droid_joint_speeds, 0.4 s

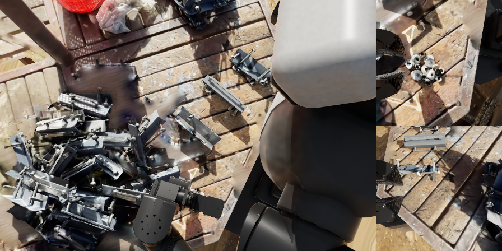R joints -28 -93 82 -105 -110 29 11, 157 -361 118, 4 50 -86, -18 -85 -50, 18. L joints 13 37 -15 -104 -70 -58 -74, 171 232 41, -14 -4 -99, -16 99 -2, 27. Camera 171 210 1165, 7 -15 -99, -90 -45 0

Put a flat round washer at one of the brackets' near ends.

[0.00, 0.00, 0.00, 0.00, 0.00, 0.00, 0.00, 0.81, -0.05, -0.03, -0.09, 0.00, -0.08, -0.03, -0.05, 0.71]
